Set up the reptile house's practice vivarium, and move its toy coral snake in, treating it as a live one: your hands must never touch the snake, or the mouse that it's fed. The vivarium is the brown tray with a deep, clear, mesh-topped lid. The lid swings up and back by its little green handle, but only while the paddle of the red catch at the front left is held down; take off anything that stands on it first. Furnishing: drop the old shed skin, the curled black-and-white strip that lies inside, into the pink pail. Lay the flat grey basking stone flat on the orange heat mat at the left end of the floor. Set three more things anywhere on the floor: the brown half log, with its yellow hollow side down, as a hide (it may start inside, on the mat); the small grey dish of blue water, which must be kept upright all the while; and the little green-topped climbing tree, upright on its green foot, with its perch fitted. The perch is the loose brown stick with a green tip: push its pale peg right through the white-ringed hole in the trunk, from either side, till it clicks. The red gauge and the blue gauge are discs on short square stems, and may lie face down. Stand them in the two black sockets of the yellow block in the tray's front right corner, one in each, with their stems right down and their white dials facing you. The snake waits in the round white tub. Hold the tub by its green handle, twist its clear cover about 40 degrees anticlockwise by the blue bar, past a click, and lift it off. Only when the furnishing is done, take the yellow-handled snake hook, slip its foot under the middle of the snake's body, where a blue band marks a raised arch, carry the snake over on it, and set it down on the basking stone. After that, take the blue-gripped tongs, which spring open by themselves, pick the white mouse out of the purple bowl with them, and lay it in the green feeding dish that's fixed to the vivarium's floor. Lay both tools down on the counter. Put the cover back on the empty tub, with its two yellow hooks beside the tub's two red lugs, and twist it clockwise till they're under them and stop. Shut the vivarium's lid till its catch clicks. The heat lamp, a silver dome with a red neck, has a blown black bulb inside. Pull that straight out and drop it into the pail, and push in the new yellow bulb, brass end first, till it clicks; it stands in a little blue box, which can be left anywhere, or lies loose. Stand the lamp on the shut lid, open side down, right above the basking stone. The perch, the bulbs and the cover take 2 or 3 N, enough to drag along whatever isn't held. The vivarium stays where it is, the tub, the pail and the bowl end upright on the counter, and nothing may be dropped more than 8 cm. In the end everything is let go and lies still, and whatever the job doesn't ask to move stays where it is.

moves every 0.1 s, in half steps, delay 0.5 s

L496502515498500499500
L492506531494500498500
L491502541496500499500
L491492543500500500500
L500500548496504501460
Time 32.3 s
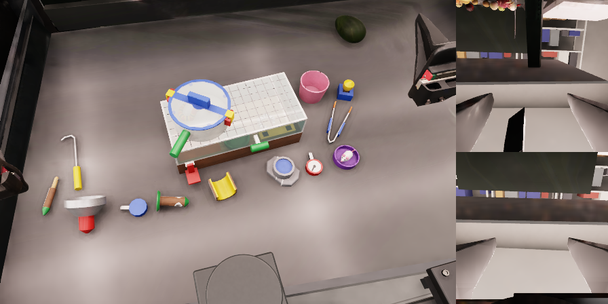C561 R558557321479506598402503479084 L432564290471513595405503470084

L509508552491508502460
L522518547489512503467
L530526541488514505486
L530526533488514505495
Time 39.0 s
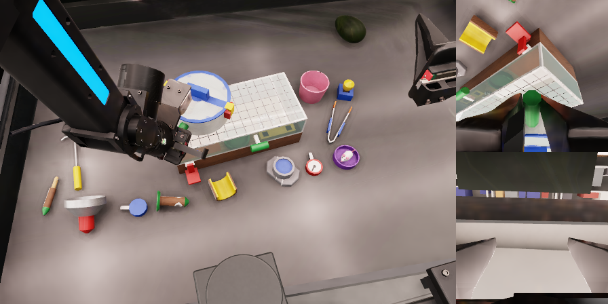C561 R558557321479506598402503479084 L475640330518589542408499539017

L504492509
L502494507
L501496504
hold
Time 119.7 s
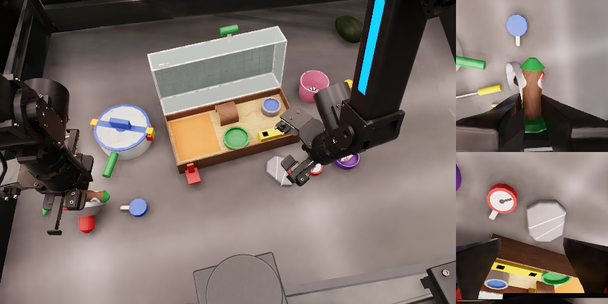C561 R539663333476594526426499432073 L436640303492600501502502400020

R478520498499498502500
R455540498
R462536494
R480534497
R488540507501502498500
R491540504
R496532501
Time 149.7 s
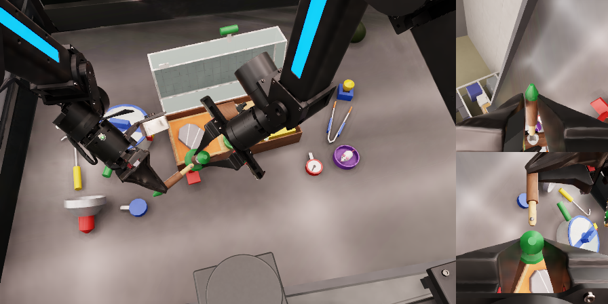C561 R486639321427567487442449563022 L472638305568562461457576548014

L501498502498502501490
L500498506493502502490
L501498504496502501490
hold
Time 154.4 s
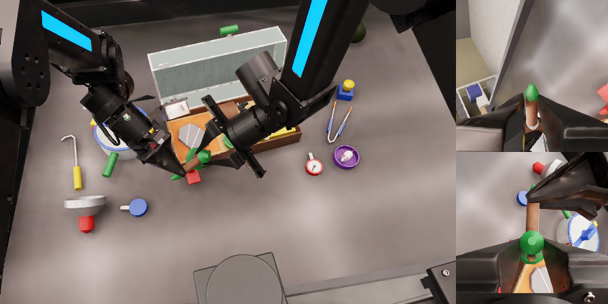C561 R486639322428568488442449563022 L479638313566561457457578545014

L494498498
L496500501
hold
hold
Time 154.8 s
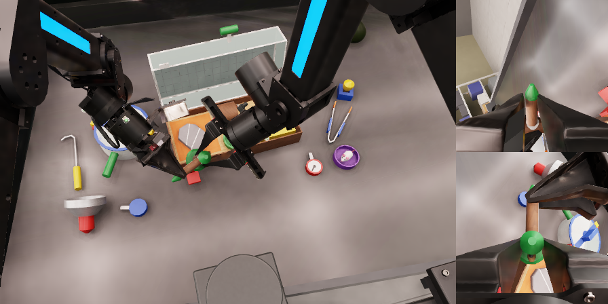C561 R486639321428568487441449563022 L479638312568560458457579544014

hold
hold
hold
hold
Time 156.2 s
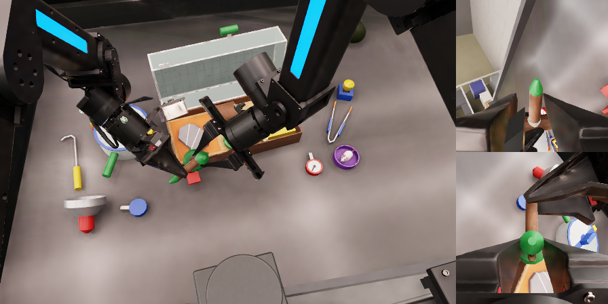C561 R485639321427567487442448563022 L479637312569560459459579546030

R535514549484522491490 L454476494
R533514546485522494490 L471482494
R536518543481522493490 L476504496509512506500
R536520543477524492490 L476522496518522511500
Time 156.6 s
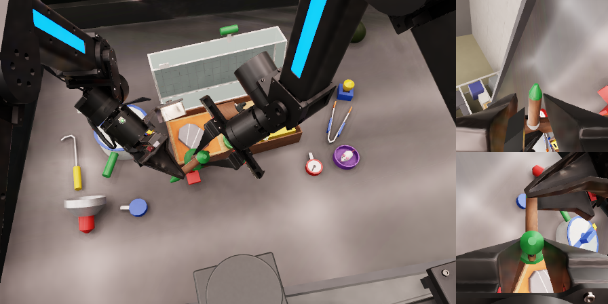C561 R486639321427567487442449563022 L477637312568560459458579545030

R531516537481520493490 L482522499518520511500
R533516538481522493490 L480526499518520511500
R538520545479524492490 L477530500521522514500
R535518540483522493490 L481526501518518511500
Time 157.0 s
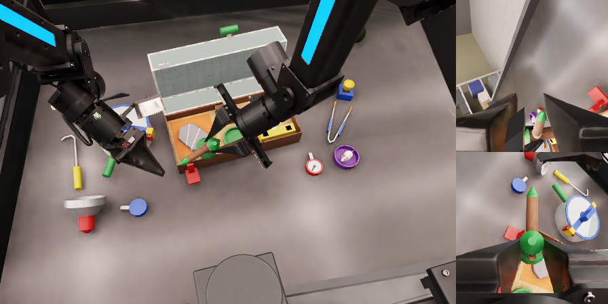C561 R491640329428569491448455573022 L470634311568561459457578545030

R537518541482522491490 L481526503520520511500
R536520543478524490490 L477528502521522514500
R533518538482522491490 L481524501518518511500
R537520539479522492490 L481526503520518511500
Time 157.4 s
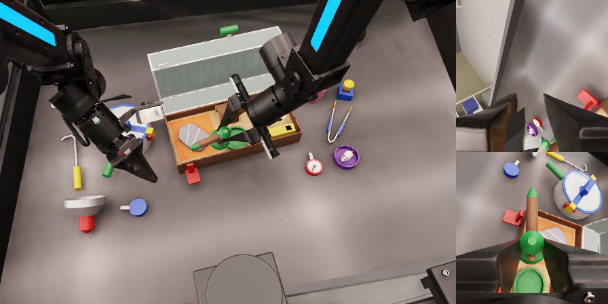C561 R497643338430571493457466584022 L466638310558570458458570558030

R536522543477524492490 L477530502521522514500
R534518536481522493490 L480526505520520511500
R536520537479524492490 L480526507520520511500
R537524541475526491490 L476530504523522514500
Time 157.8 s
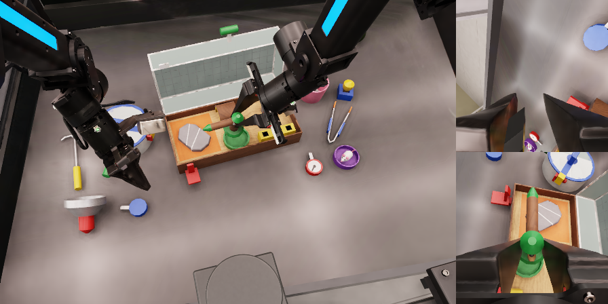C561 R504645348432574497469476592022 L462643310547579460460559570030

R534522534479522492490 L481524503520518511500
R524536517485514494490 L480526507522520512500
R512554507488508497490 L475532508525524515500
R508558500490506497490 L469538506528528518500
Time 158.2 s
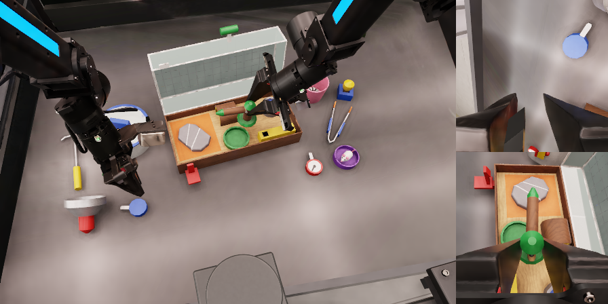C561 R510648356435576499482486597022 L458648310536586464465548580030

R507550496495504497490 L469538508528530518500
R501534496 L468538512530530518500
R501524498 L468538512530530520500
R498514499 L468538512530530520500
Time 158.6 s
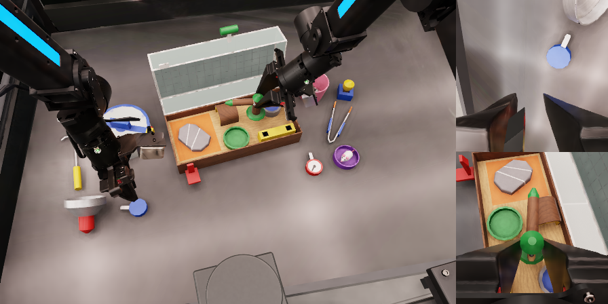C561 R515653363438578499493495600022 L454653309525592471472535589030

R499508498 L470536513530530518500
R499506496498500499514 L480524511520518511500
R499506496498500499512 L492512508509508505500
R499506496498500499510 L498504506
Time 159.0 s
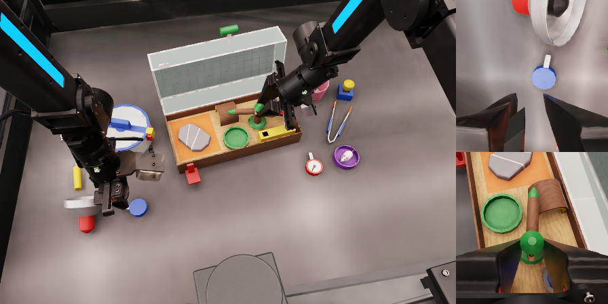C561 R516661363439579499495498600022 L448660309510598483486518597030

R499506496
R500506494
R499504496
R511476497
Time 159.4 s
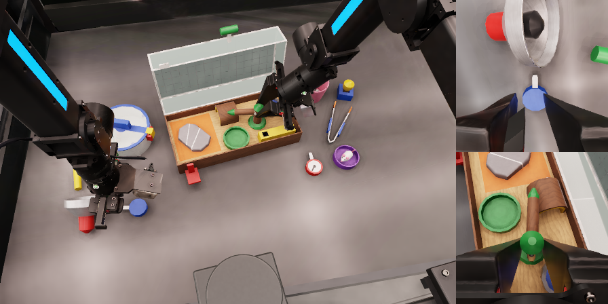C561 R516661364439579499495498600028 L443665310499600497499503600030

R523448498
R533428494505498495519
R534424490515496490519
R534430480519494484511
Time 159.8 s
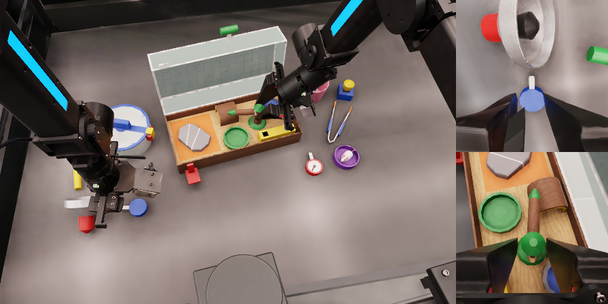C561 R516662363439579499495498600033 L443665311499600498500502600030

R523458492515494490500
R530464489518494486500
R542462474524492481500
R539462479524494481500
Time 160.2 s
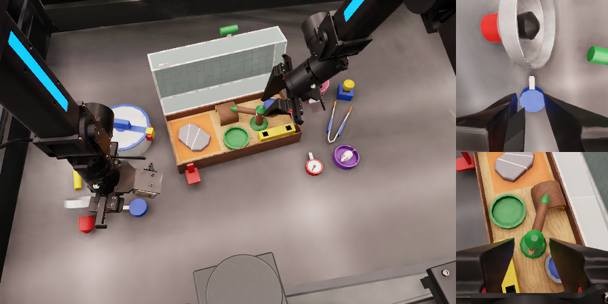C561 R520653361440580499495498600045 L443665311499600498500502600030

R539474488528492481500
R545486479531490475500
R551492470534488472500
R553494473537488471500
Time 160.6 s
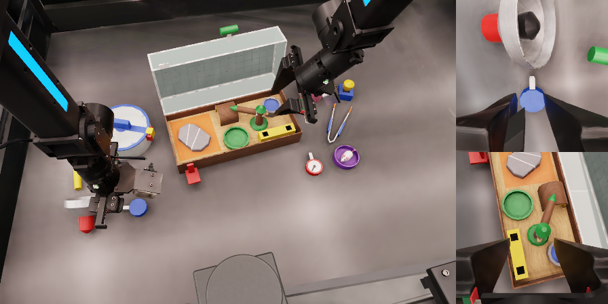C561 R525644356447585504491490599051 L443666311499600498500502600030

R550500476539486471500
R549502480539486471500
R549512480539488471500
R551520480539488471500
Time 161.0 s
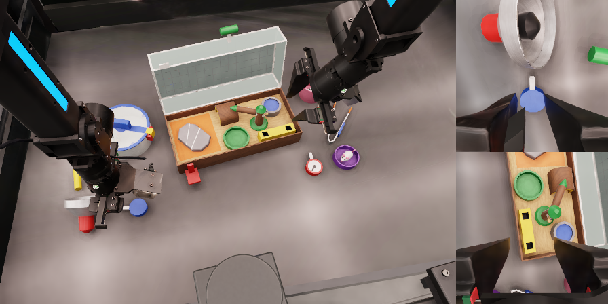C561 R533640350458590514484477596051 L443666311499600498500502600030

R545538485534490474500
R539550488530490479500
R533548494527492484500
R523528500520494489500
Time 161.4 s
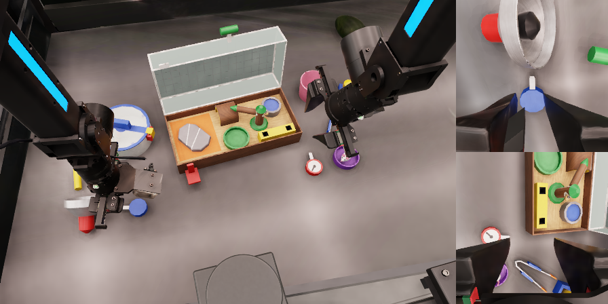C561 R542642342472591529471463588051 L443666311499600498500502600030

R519520505517496490500
R516522502515496490500
R518524496513498491500
R514516502512498493500
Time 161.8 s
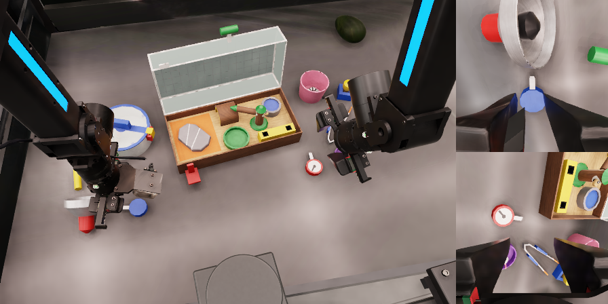C561 R550651336483589543460454579051 L443666311499600498500502600030

R512512503510498492500
R512508503508498494500
R510506503508498494500
R510506501508498494500
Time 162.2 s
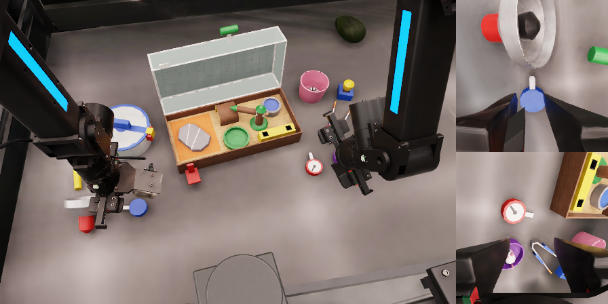C561 R553658334486586549456451575051 L443666311499600498500502600030

R510506501508498494500
R510506501507498496500
R507500504510462472500
R505496505514426448500
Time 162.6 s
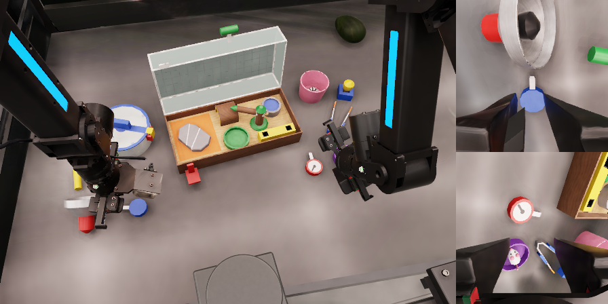C561 R554661334488585552454449573051 L443666311499600498500502600030

R503494505516404432500
R503492503517398428500
R503492503517396428500
R503492505517394428500
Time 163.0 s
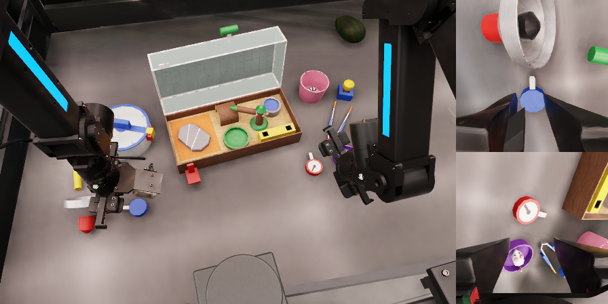C561 R555664333489584554449449569051 L443666311499600498500502600030

R503492505513432452500
R501492504508468477500
R500492506504490493500
R500492506
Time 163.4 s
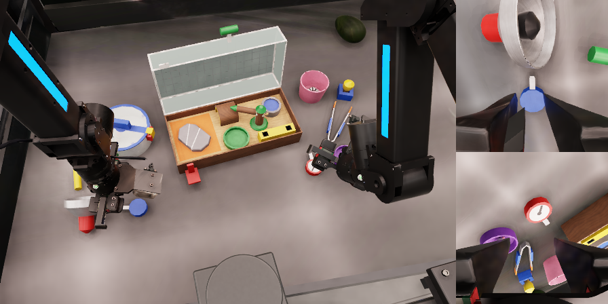C561 R556664333489584554407473524051 L443666311499600498500502600030

R501492504
R501492504
R500494506
R498496506
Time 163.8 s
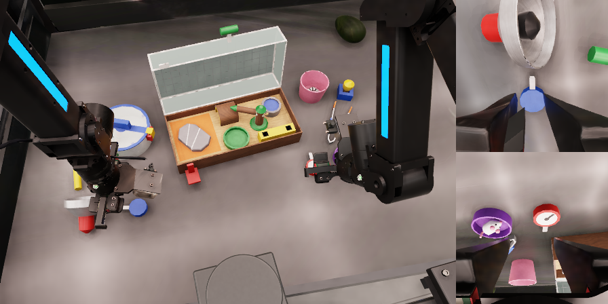C561 R556664333490584554401497487051 L443666311499600498500502600030

R499496502
hold
hold
hold
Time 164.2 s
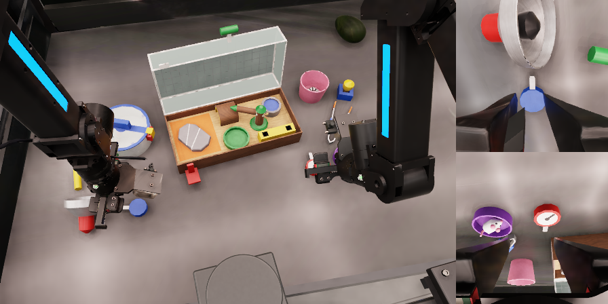C561 R556664333490584554401498485051 L443666311499600498500502600030

hold
R478522504 L498526499
R457542507 L499552498
R466538497 L499540498
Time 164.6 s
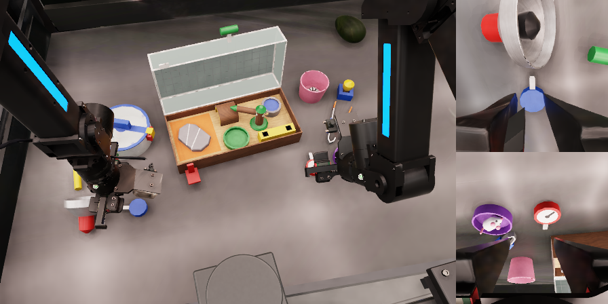C561 R556663333490583555401498485051 L443666311499600498500502600030

R487536494496504499500 L499526502
R497540503496506499500 L499524510
R495538503 L498526506
R500532500 L499520502
R503524497 L499508504
R505522495 L499502504
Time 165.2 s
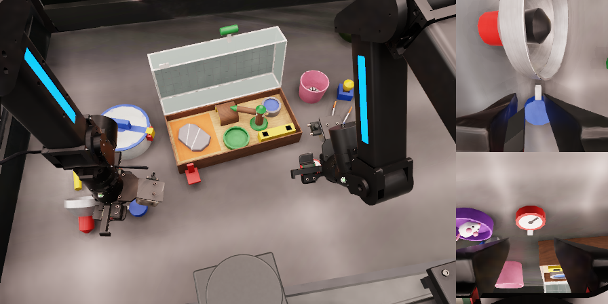C561 R550668336489582556401498483051 L443673309499600497500503600030

R505514495
R504510493
R504506493 L499500502500500500471
R504506493 L499500502500500500471
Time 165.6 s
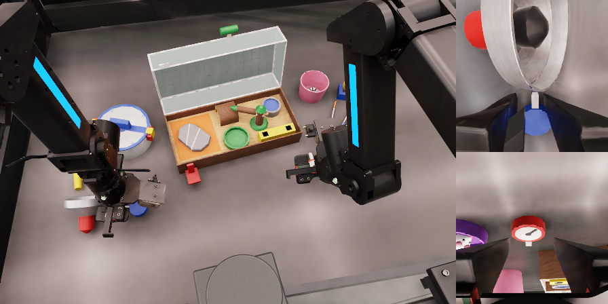C561 R549674337489582555401498484051 L443677310499600497500503600030

R504506493 L500500500500500500483
R504506493 L501500498500500500493
R503504495 L501500498500500500494
R501502496 L502500499500500500494
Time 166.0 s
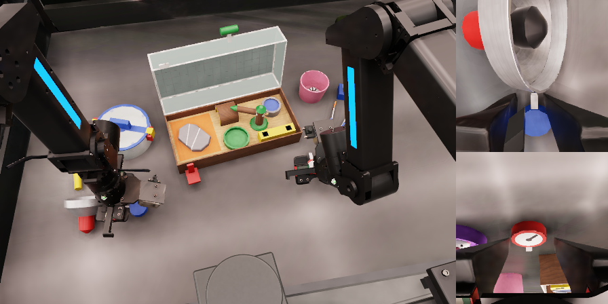C561 R549675338489583555401498484051 L443677310499600498500502600030

R501502498500500500460 L501488498
R501500498500500500460 L501476498
R500488500500500500462 L501456502
R500474500500500500463 L500442506
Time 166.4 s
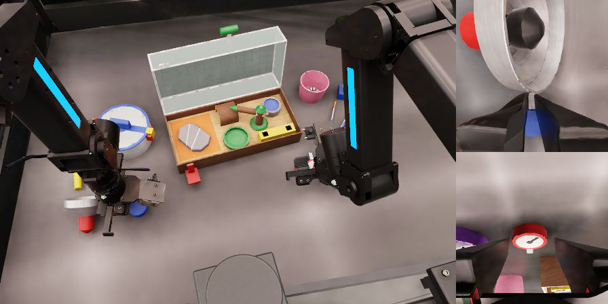C561 R549676337490583555401498485051 L443677311499600498500502600007

R498468506502500501463 L501460504
R498472508504500501463 L499484502
R498478506
R498480506
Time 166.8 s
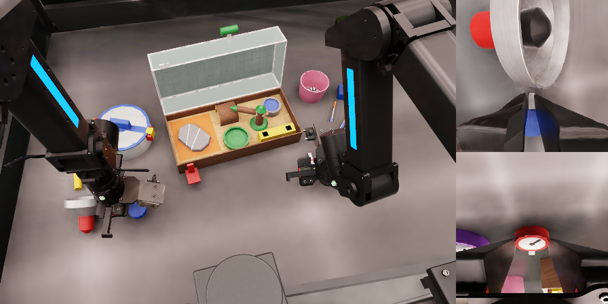C561 R549676337490583555401498485038 L443675309499600497500503600007

R498480508 L499496502
R498480506 L499496502
R498480506 L501496502
R499488504 L501498504
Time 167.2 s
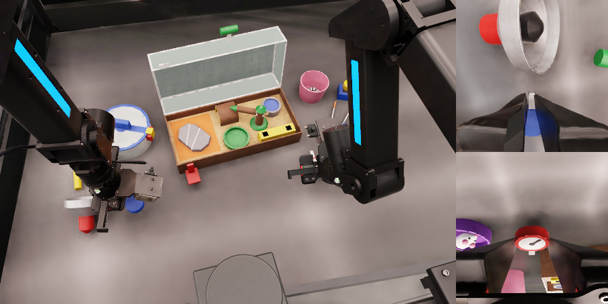C561 R549672336490584554401498485038 L443668310499600498500502600007

R499494504
R499496504
R499496504
R499496504
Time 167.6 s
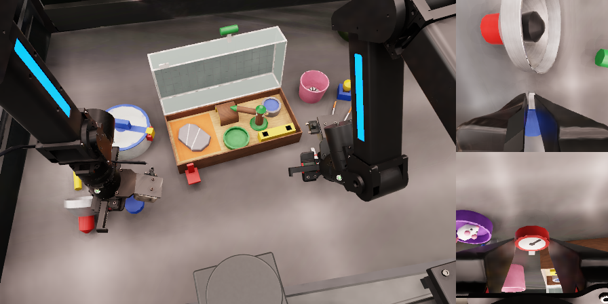C561 R549669336490583554401498485038 L443668310499600498500502600007

R498496506
R499498504
hold
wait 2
R484482521511492499490
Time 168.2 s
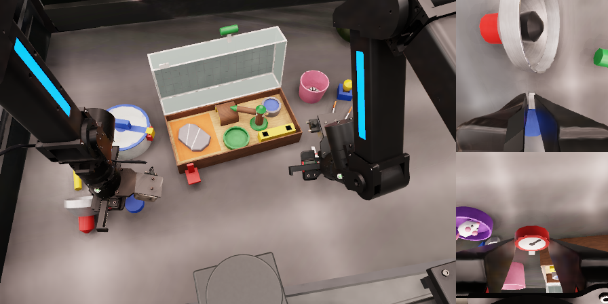C561 R549668336490583555401498485038 L443668310499600498500502600007

R471464540523484498490
R459450553532480498490
R458448555532480498490
R458450555532478498490
R461450554532478498490
R459450551532478498490
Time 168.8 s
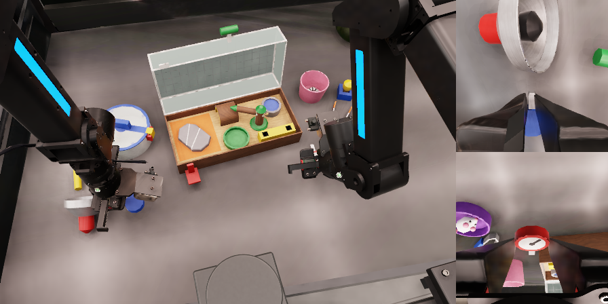C561 R548666338489581557401499483038 L443668310499600498500502600008

R455448550532478498490
R469466531532458465490
R484484512530442434490
R494498500532434413490
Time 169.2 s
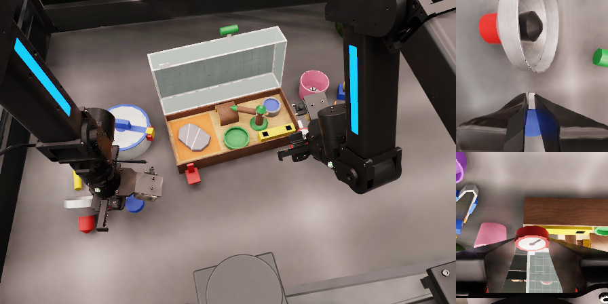C561 R541657348482569570404505471038 L443668310499600498500502600008

R496500499531430407490
R496500499532430405490
R496502499532430405490
R496502499532430405490
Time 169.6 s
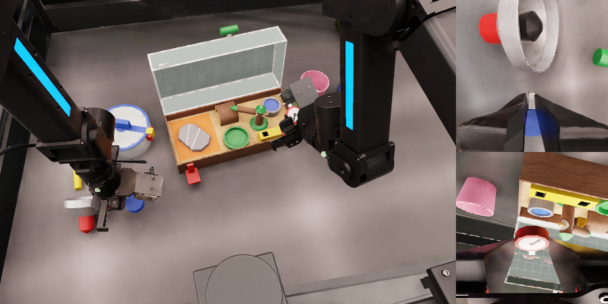C561 R535650356476558578413523456038 L443668310499600498500502600008

R497502497532430405490
R497502497532432405490
R497502497531432407490
R497504497530430404490
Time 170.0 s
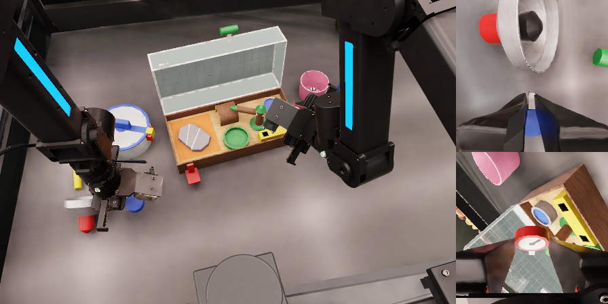C561 R535650356476557578456565439038 L443668310499600498500502600008

R497504497530430404490
R499504496530430404490
R499504496529430406490
R499506496529432406490
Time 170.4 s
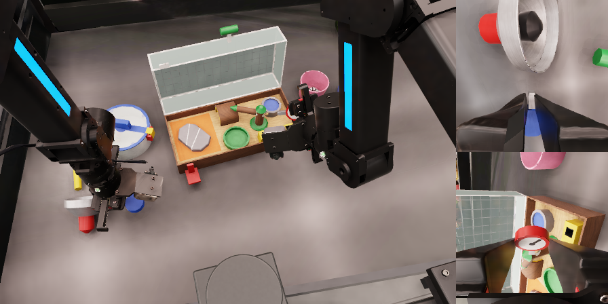C561 R535649357476557579534581453038 L443668310499600498500502600008

R497506495529430406490
R498514493518454439490
R500520494508478471490
R500522494502492492490
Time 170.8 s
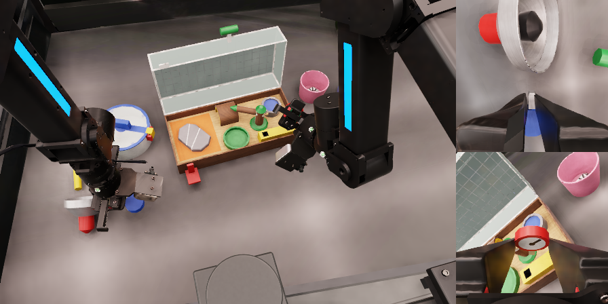C561 R535649357476556579587549492038 L443668310499600498500502600008

R500520494
R500520494
R500520494
R499518496
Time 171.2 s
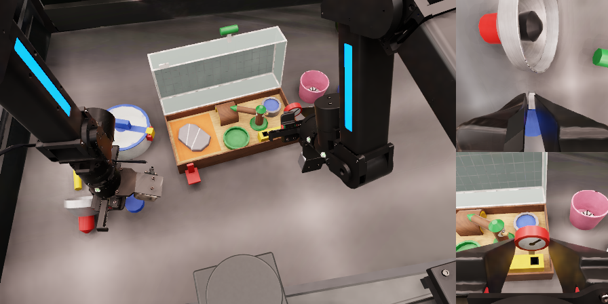C561 R535650357475556579596504527038 L443668310499600498500502600008

R499512496
R499506496
R499504496
R500506494
